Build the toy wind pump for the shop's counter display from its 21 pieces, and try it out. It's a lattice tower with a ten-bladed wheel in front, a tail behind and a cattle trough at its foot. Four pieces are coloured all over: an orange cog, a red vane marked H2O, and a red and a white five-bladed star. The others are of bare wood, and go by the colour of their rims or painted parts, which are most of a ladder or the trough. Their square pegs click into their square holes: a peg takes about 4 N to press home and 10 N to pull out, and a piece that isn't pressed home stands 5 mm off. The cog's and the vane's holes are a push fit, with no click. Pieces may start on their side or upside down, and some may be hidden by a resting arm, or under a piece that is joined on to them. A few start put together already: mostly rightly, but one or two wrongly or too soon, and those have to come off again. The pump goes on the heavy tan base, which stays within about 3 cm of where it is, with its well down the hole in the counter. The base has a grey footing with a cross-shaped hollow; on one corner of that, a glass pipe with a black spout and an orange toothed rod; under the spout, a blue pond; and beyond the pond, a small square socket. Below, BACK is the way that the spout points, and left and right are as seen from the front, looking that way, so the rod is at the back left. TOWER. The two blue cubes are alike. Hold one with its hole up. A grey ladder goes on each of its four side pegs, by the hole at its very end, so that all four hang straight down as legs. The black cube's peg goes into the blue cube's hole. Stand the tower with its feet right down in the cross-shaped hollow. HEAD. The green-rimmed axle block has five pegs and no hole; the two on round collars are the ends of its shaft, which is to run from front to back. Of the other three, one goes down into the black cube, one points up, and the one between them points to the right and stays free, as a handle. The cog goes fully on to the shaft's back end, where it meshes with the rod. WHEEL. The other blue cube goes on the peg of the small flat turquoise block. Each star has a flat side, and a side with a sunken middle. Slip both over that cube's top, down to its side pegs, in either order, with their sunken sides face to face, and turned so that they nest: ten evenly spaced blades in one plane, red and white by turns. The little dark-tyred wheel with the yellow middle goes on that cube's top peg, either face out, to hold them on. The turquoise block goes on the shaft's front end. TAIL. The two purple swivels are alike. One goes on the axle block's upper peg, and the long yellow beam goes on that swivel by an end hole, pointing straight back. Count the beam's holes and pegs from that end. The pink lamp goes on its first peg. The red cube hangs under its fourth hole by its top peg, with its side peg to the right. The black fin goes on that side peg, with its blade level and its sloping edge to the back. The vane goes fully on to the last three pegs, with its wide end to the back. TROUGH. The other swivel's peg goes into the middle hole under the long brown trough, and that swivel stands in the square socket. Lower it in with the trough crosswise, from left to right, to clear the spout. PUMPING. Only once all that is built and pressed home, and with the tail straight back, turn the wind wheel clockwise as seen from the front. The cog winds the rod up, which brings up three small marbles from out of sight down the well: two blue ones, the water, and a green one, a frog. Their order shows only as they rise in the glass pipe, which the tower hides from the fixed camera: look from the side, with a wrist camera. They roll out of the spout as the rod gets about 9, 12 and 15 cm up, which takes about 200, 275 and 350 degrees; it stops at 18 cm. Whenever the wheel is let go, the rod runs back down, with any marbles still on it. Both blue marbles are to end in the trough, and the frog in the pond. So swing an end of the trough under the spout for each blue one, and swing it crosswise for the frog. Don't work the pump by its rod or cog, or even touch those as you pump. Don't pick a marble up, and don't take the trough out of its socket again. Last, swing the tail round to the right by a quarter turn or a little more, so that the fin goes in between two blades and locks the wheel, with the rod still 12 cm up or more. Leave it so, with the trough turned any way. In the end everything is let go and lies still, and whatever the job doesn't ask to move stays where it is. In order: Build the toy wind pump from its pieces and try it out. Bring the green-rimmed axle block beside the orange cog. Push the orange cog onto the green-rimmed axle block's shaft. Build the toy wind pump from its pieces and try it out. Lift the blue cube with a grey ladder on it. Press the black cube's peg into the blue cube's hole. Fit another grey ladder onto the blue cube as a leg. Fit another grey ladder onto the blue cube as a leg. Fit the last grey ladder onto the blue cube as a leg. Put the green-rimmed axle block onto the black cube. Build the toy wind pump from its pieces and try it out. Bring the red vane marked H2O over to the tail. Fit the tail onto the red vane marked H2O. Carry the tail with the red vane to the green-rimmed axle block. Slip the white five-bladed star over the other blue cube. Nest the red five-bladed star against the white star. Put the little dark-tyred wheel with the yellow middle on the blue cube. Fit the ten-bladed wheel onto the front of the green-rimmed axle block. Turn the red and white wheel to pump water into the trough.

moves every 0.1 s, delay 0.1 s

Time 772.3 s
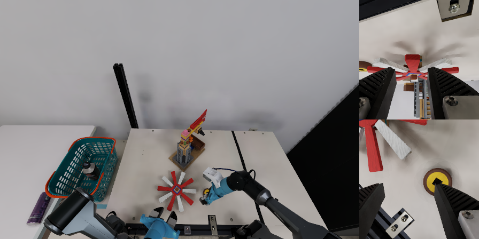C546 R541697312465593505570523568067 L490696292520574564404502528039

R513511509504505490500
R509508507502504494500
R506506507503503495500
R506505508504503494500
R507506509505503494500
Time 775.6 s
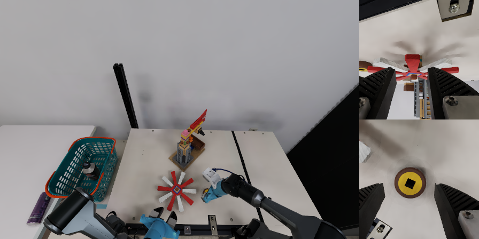C546 R546703318482597518580504560067 L490696292520574564404502528039

R499515500
R499516500
R500513500500501499500
R500511500
R500510500
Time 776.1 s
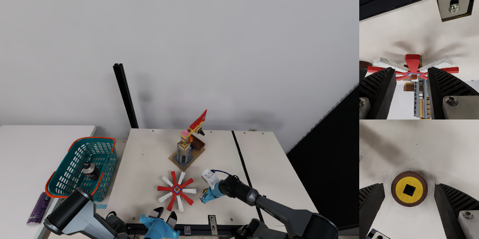C546 R546708319482597519581503559067 L490696292520574564404502528039

R500510499
R500510499
R500509499
R501507498
R501505498
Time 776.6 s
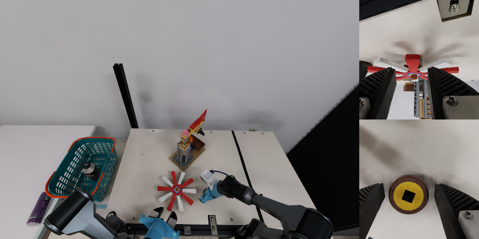C546 R545711320483597519581503559067 L490696292520574564404502528039

R502503497
R502503497
R502502497
R502502497
R502502497
R502502497
R502502497
R502502498
R501501498
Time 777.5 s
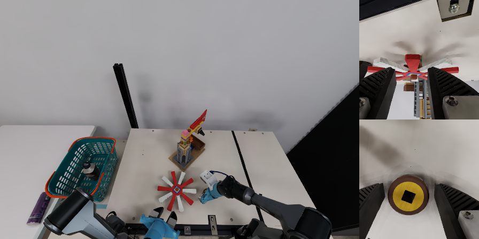C546 R545711319483597519581503559067 L490696292520574564404502528039

hold
hold
R500500500500500500460
R500500500500500500460
R500500500500500500460
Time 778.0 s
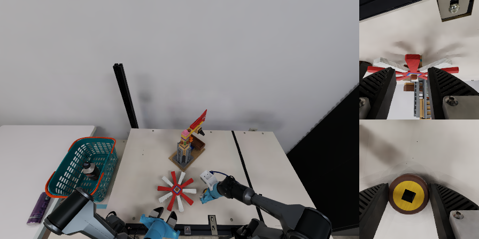C546 R545711319483597518581503559051 L490696292520574564404502528039

R500500500500500500460
R500500500500500500460
R500500500500500500460
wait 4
R500491500
R500483500
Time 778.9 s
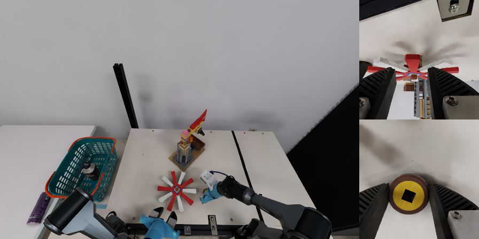C546 R546711319483597518581503559051 L490696292520574564404502528039

R499471500501499500490
R496461502502497501490
R488457502504490501490
R481456502505484501490
R471457500505479501490
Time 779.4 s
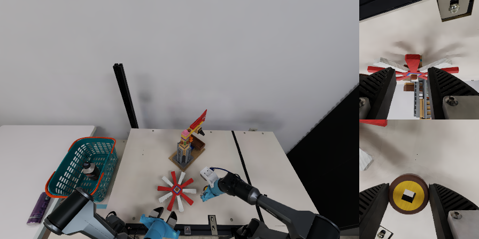C546 R543699320482596519576501565051 L490696292520574564404502528039

R465459498505477501490
R461467496503478501490
R459476494501480500490
R461483494499483500490
R460490494498484500490
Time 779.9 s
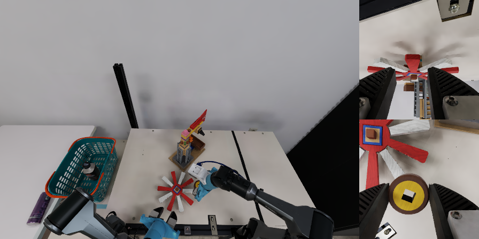C546 R527687320476595518553497585051 L490696292520574564404502528039

R458494496497485500490
R459497496496486500490
R468498497497490500490
R474500498497492500490
R478501499497493500490
